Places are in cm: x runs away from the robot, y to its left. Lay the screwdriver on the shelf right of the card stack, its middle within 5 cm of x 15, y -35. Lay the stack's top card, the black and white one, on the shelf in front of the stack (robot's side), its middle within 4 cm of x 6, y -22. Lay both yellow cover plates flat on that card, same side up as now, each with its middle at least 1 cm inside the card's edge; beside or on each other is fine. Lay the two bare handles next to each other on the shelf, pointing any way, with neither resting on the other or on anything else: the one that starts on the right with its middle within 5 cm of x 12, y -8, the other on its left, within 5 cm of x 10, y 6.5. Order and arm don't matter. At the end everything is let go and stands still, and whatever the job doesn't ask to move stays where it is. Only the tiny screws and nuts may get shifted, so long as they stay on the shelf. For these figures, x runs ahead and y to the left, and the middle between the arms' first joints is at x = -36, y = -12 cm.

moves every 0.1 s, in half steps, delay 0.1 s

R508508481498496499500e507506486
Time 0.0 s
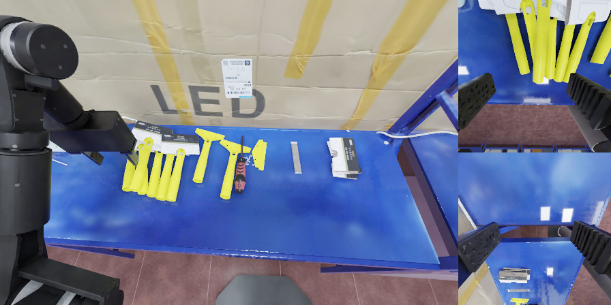C559 R645611300502600498495498400080e689571235 L430608310502600499600498496080e426590244

R526530433494482498500e523520445
R554552372486466495500e542532396
R576560319481456492500e558530355
R584554289476450489500e565516331
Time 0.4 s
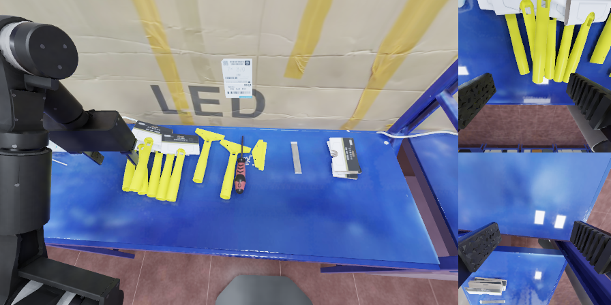C559 R653617283506600493513493401080e694574221 L430608310502600499600498496080e426590244

R584536281475448487500e565494331
R576516297475450487500e557474345
R561500333478458490500e545466378
R536496398486476495500e526474426
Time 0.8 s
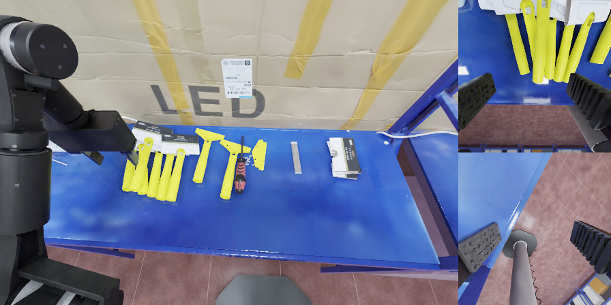C559 R669623241519596481548474416080e706573191 L430608310502600499600498496080e426590244

R514498459494492498500e510490471
R501500491
hold
hold
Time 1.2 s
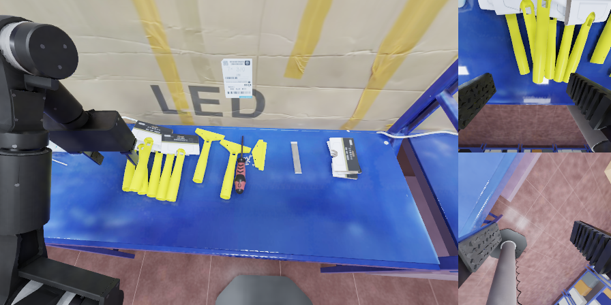C559 R672623232522595479554470421080e708572182 L430608310502600499600498496080e426590244

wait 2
R484514491499496502500e489514495
R445554470493486507500e460544477
R393596434487474515500e420576450
R344618395484468523500e383594415
R310616360481468528500e356590384
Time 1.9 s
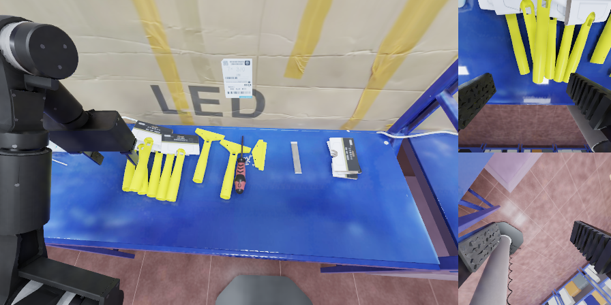C559 R658636224520595477566470431080e697581175 L430608310502600499600498496080e426590244

R296596341480470530500e341570364
R308562344482474529500e345542362
R343532368486482524500e368516381
R399512414490492515500e416502425
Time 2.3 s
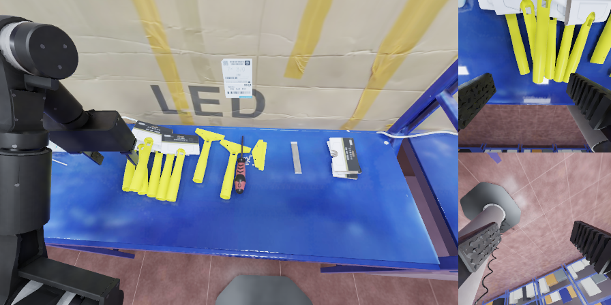C559 R621654195508595469584477451080e670594152 L430608310502600499600498496080e426590244

R456502462495498507500e465500469
R488500492
hold
hold
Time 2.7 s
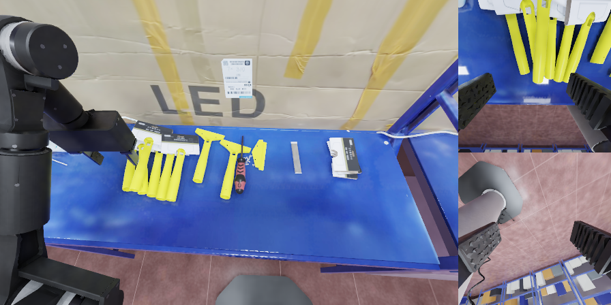C559 R612655188504594467586480454080e659595145 L430608310502600499600498496080e426590244

hold
R479498531506496502500e481512516
R429488614525486505500e433542563
R369462709548474511500e381564617
R329416764563466511500e344560660
R389434662539480507500e400530604
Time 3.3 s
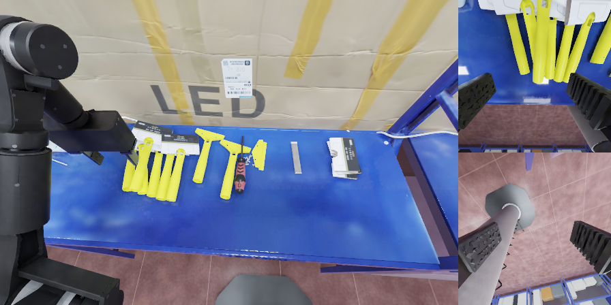C559 R595650217505599491593492464080e645602159 L430608310502600499600498496080e426590244

R390408650539480507500e403512606
R381376670548474501500e385504622
R398388631538482504500e405496600
R454448556518494502500e461496543
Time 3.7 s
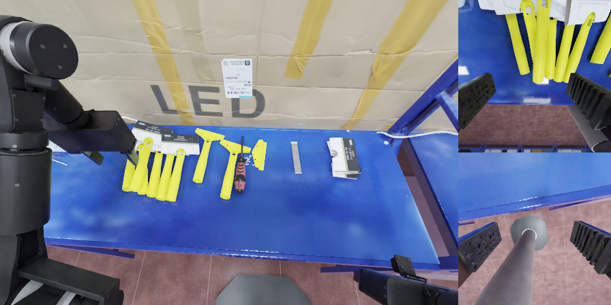C559 R572629252501597523598504479080e623606182 L430608310502600499600498496080e426590244

R488488511
hold
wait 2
R501498523503500499500e493498507
R506498584511502495500e475494526
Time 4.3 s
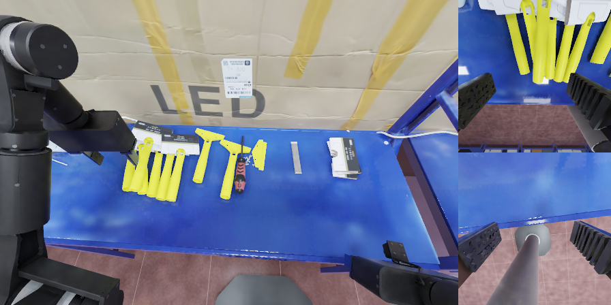C559 R568625256500596528598505482080e618605187 L430608310502600499600498496080e426590244

R514494650521504490500e450486548
R520486691526504484500e433478563
R527478701526500476500e421470572
R525476687524494473500e423464571
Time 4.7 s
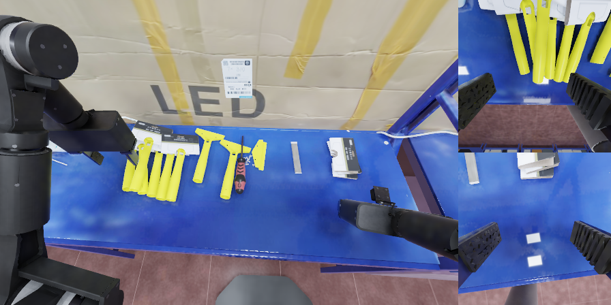C559 R573624290511589543598497481080e608602197 L430608310502600499600498496080e426590244

R519476653518492474500e429462561
R509482615510490478500e443466548
R500486568505492486500e462476530
R496494524e485490511
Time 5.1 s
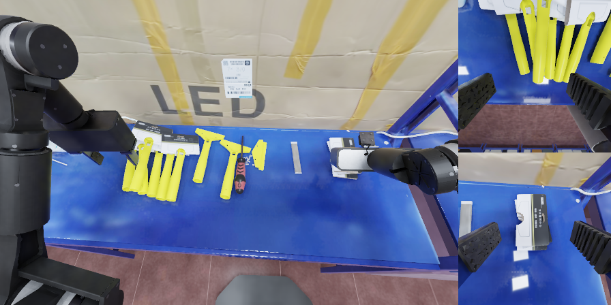C559 R578619319525580555597480485080e595595208 L430608310502600499600498496080e426590244

R498498503
hold
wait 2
R501510498
R505518496
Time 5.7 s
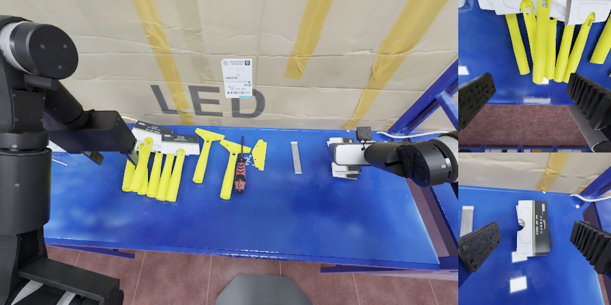C559 R577619321525579555597479486080e594594209 L430608310502600499600498496080e426590244

R506520495e543514512
R505522493e552516516
R509520501
R510520500
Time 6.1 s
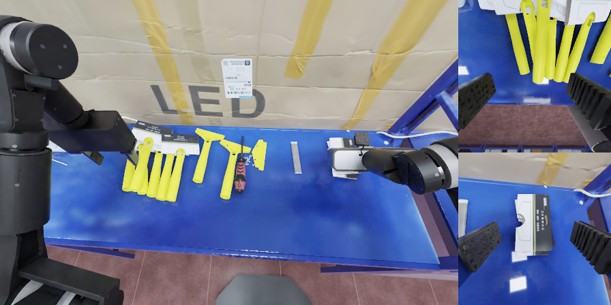C559 R578623320525580555597479487080e600597210 L430608310502600499600498496080e426590244

R505522496e532510507
R503524495500498500500e538510512
R508520503
R504520501
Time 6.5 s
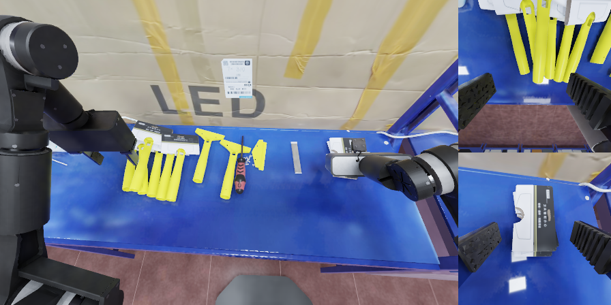C559 R578627319524580555597479487080e605598211 L430608310502600499600498496080e426590244

R501522498
R503522499e524504511
R501514498e528502516
R508508503
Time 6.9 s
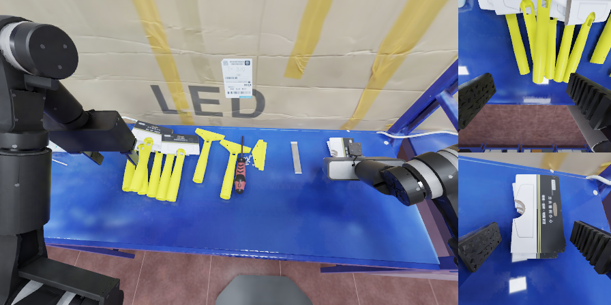C559 R578632319524580555597480488080e608599211 L430608310502600499600498496080e426590244

R503512502
R500512500
R500508500
R501504498498500499495e514500512
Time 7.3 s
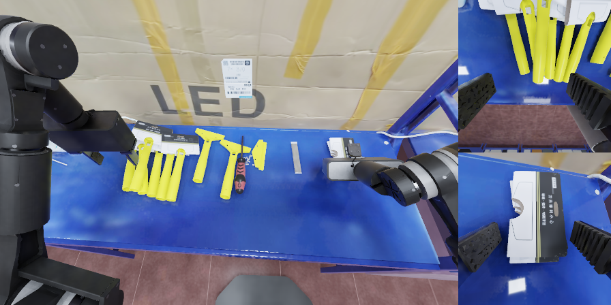C559 R579634320524579556597479488080e610599212 L430608310502600499600498496080e426590244

R501502498498500499495e512500511
R504498505501500498492
R502500501500500500492
R500500500500500500492
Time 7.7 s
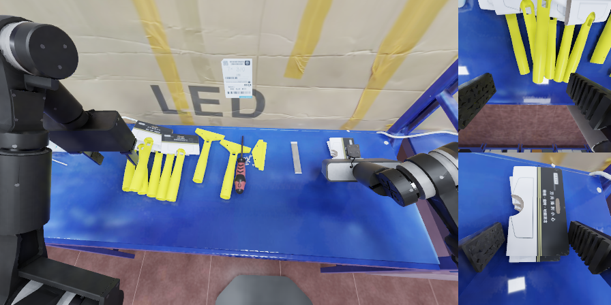C559 R579634319524580555597479488071e611599213 L430608310502600499600498496080e426590244

R500500500502502501492
R500500500500500500492
R500500500500500500495
R500498500502500501495
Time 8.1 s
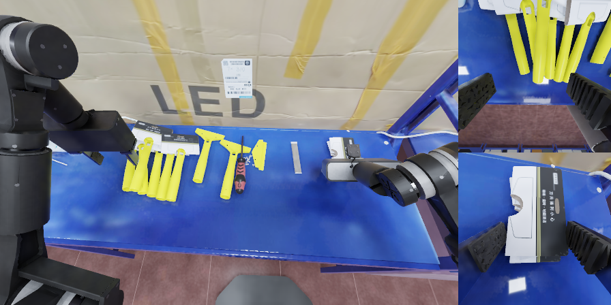C559 R579634320524580555597479487066e611599213 L430608310502600499600498496080e426590244

R500494500500500500506
R502492501
R499484502
R500482500
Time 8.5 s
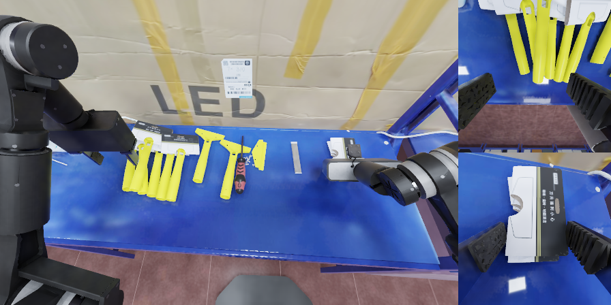C559 R579634319525580555597479487066e611599213 L430608310502600499600498496080e426590244

R499480502e513498516
R497480501e516498519
R502478504502500504500
R501480503502502511500
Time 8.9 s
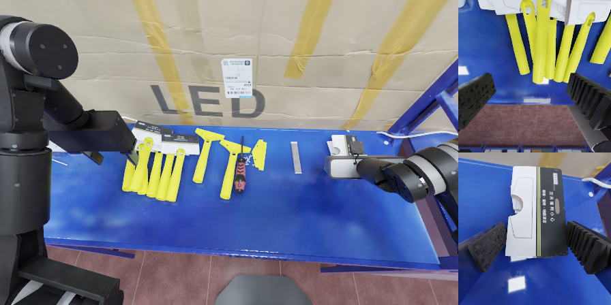C559 R579630319525580555597478488066e613599216 L430608310502600499600498496080e426590244

R502490501503502507500
hold
hold
hold
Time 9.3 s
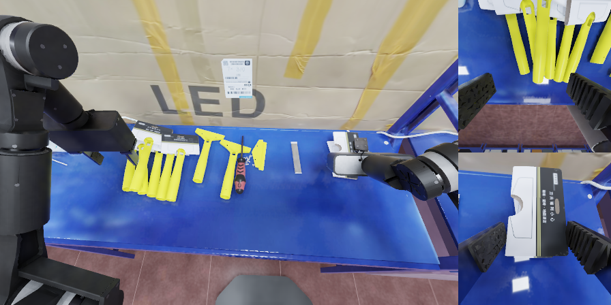C559 R579628320522580556598483487066e613599215 L430608310502600499600498496080e426590244

hold
R486502478e497502491
R453508427e489510466
R418512371498500499500e480516440
R401510340e477516428
R409502346e480512430
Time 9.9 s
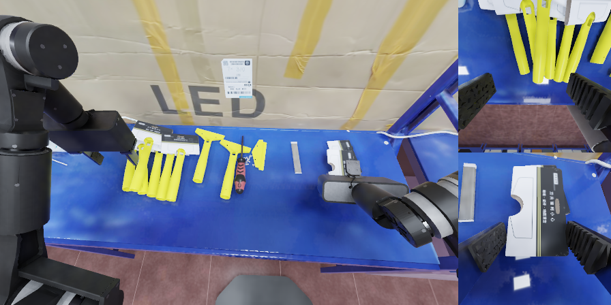C559 R568629301523580555597482485066e612601208 L430608310502600499600498496080e426590244

R441498394e488508450
R473500455e496504478
R491500492
hold
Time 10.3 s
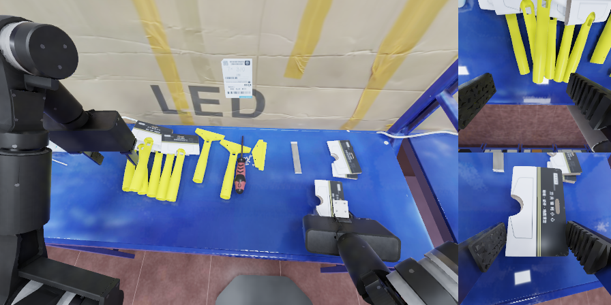C559 R558630283522581555598482486066e609603199 L430608310502600499600498496080e426590244

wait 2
R500506500
R500512500
R501516498
R501518498
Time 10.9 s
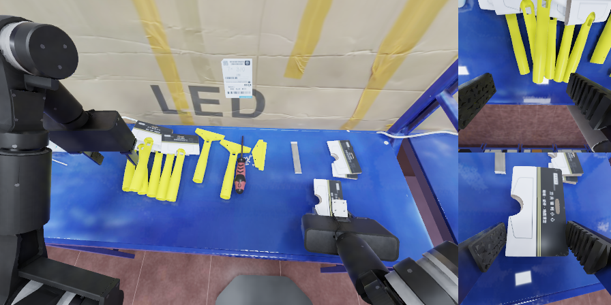C559 R557630283522580556598483486066e609603199 L430608310502600499600498496080e426590244

R500518500e518502510
R500518500e520502514
R502514504
R503514502
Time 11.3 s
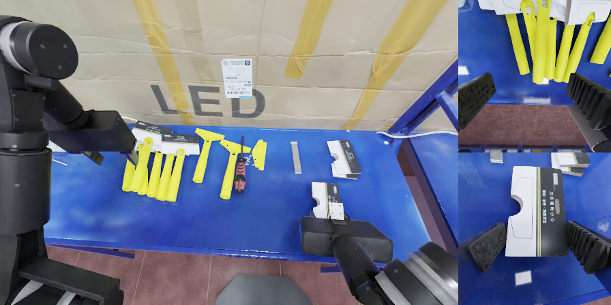C559 R557634283522580555598483486066e611603200 L430608310502600499600498496080e426590244

R503512499
R501508498
R500504500502500501514
R500502500502500501514e510500507
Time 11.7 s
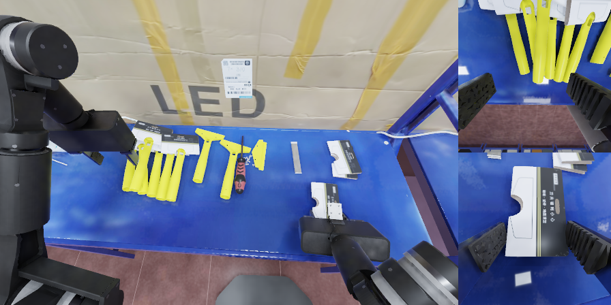C559 R557636283522580556598483486070e612603200 L430608310502600499600498496080e426590244

R501502498500500500505e509500508
hold
hold
hold
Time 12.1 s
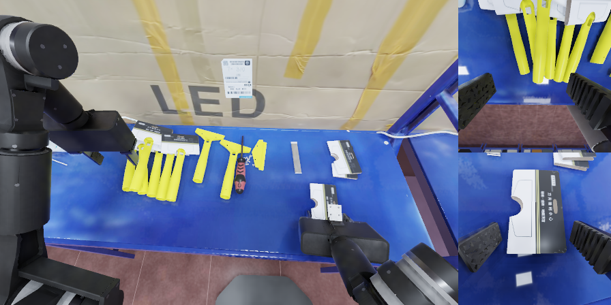C559 R557637283521580556598484486079e613603201 L430608310502600499600498496080e426590244

R500494500
R500490500
R500486500
R500482500
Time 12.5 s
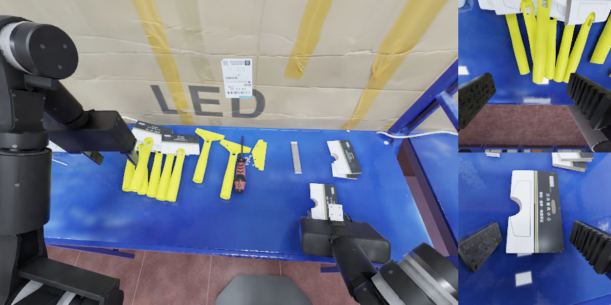C559 R558636283522580556598483486079e613603201 L430608310502600499600498496080e426590244

R499480502
R499480502e504496519
R500480500e506496523
R499478504
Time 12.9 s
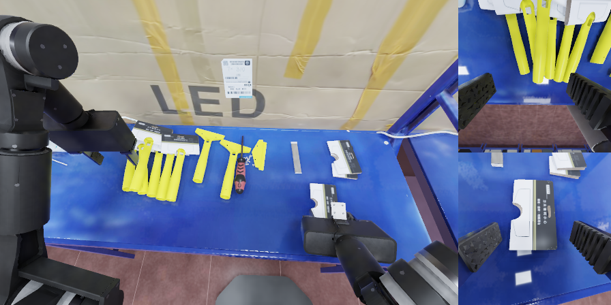C559 R558632283522580555598483486079e613603203 L430608310502600499600498496080e426590244

R501478503
R500480500
R499488502
hold
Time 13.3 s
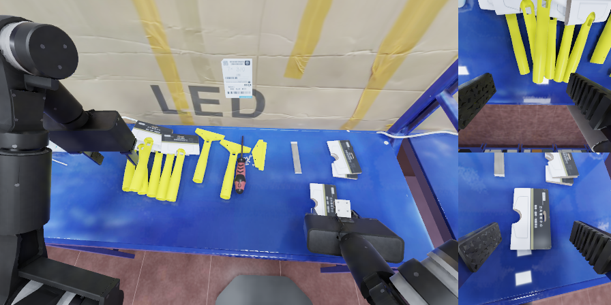C559 R558628283522580556598483486079e613602205 L430608310502600499600498496080e426590244

hold
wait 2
R500494507501500503500e498498503
R503476531502504508500e492496509
R510452563505508513500e482490519
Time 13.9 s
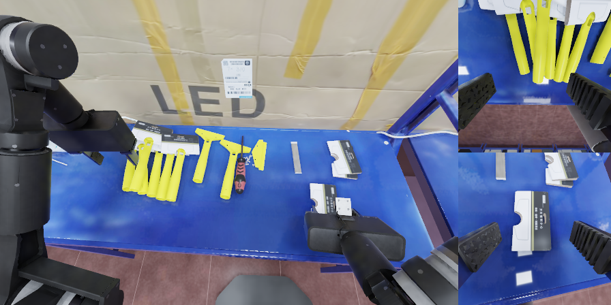C559 R558627283521580556598484486079e612602206 L430608310502600499600498496080e426590244

R519428588508512520500e476486527
R532412605510514524500e470480533
R547400615511516527500e467478538
R561398612512520528500e467474541
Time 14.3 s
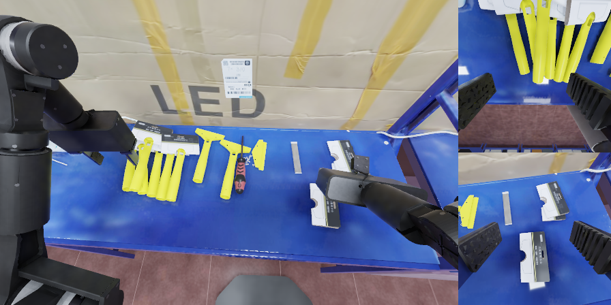C559 R564611304514579559597500477079e607599211 L430608310502600499600498496080e426590244

R573400606514520526500e467472541
R583408595513518523500e471472538
R584424579511518522500e476474535
R575438561511516520500e481478528
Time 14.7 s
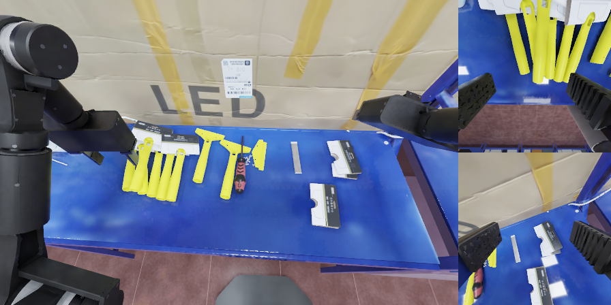C559 R580591325508575565591520465079e601594219 L430608310502600499600498496080e426590244

R560456543509512516500e485482521
R536476525503506509500e491490513
R513492509e495494507
R503498502
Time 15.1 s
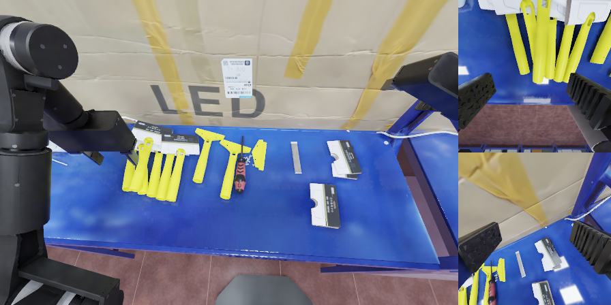C559 R590583333506573568587530460079e598591223 L430608310502600499600498496080e426590244

hold
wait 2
L502502504502498501500e498500499
L509506516507496507500e495502497
L518510527514494512500e491506492
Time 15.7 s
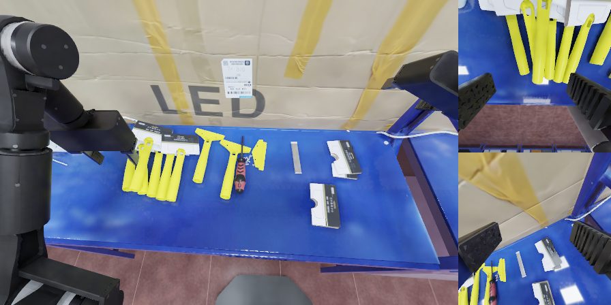C559 R590582333506573568586531460079e598590223 L430608311501600500600499497080e426590244

L531516536521492515500e487510487
L545520543529492515500e482512483
L567522544534494514500e482512480
L586524537536496510500e481514478
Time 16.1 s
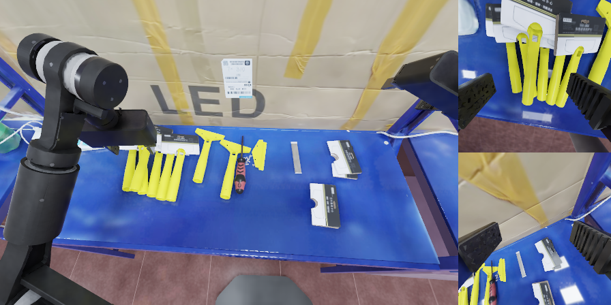C559 R590582333506573568586531460079e598590223 L439612321490598519599509506080e423592241

L607526525537502503500e483514476
L627526509538506494500e482516473
L642528488535510488500e482516470
L646526467530514484500e483514471
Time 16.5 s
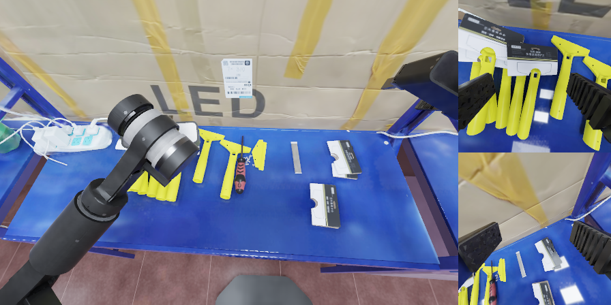C559 R590582333506573568586531460079e598590223 L463616326491588547599505509080e420595236

L644526449524518480500e486514471
L635522437517518478500e488512472
L611518433512514479500e491510477
L583514443507512483500e491508482
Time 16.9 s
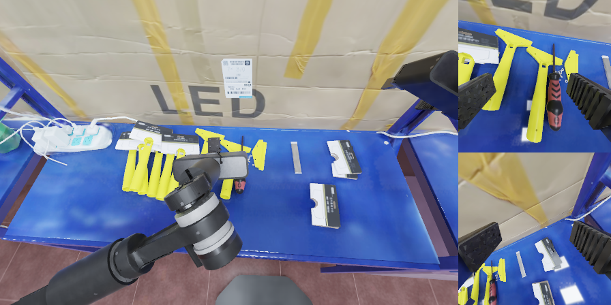C559 R590582333506573568586531460079e598590223 L493620316510578562599488498080e418597231

L549510463504508491500e495504489
L516506484e496502495
L501502496
hold
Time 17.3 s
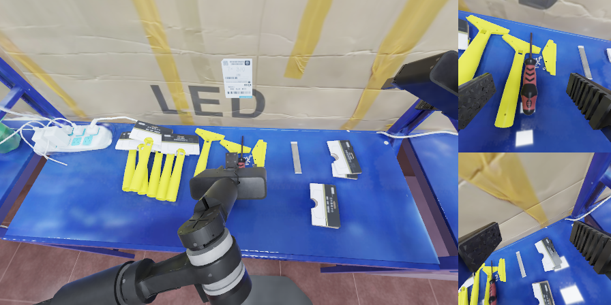C559 R590582333506573568586531460079e598590223 L502621310518575563598482493080e417598229

hold
hold
L503502492500502500464
L504506483500502500464
L505508479500500500480e527524446
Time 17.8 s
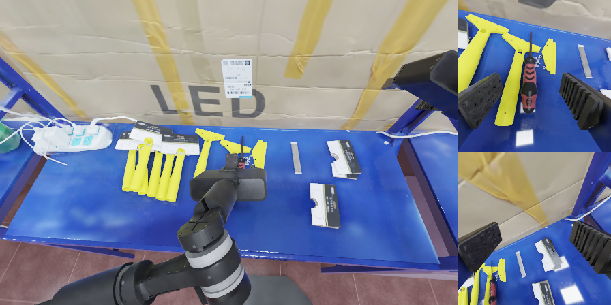C559 R590582333506573568586531460079e598590223 L502622309518575563598482493056e417599228

L505508479500500500495e539530432
L509512472
L507512476
L506510477e531518444
